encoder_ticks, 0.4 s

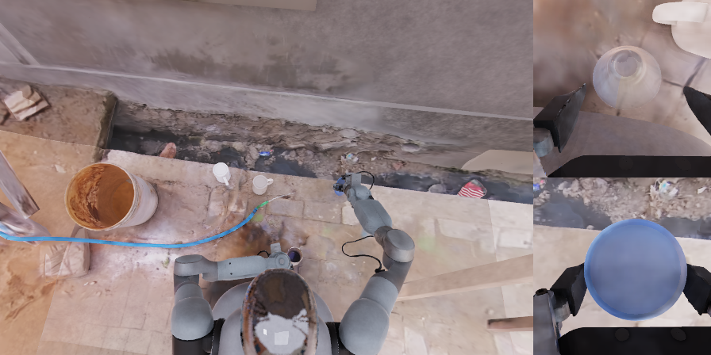R joints -2 55 -63 42 95 -22 7, 683 -367 149, 53 0 -85, 0 -100 0, 75. L joints 27 -71 59 -91 -121 -1 -75, 231 -22 99, 0 -1 -100, 18 -98 1, 91. Camera 75 22 1609, 40 1 -92, 3 -100 0
2029,2675,1332,2521,3127,1794,2127,75,2357,1239,2715,1010,667,2037,1194,91

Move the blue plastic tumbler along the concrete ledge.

2012,2708,1326,2461,3120,1809,2101,34,2356,1223,2749,1071,664,2035,1245,92
